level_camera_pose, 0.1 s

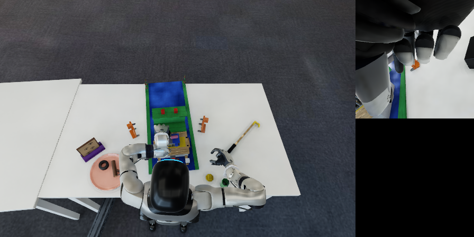R 190 1024 393, -70 70 14, -20 -1 -98, 34, tips -14 -74 126, -14 -121 125, -1 -83 78, 13 -85 73, 29 -88 66. L -39 995 490, 32 95 3, -14 2 99, 26, tips 20 70 133, 19 109 132, 19 80 82, 32 83 74, 44 86 63. Camera 1119, 2 86 51, 100 -2 0
R548756348430570514480499402034t500500500i500500500m500500500r500500500l500500500 L490749373532595503486502599026t500500500i500500500m500500500r500500500l500500500

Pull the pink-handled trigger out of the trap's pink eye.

R548756348430570514480499402031 L488745372533594501487503599031t500501500
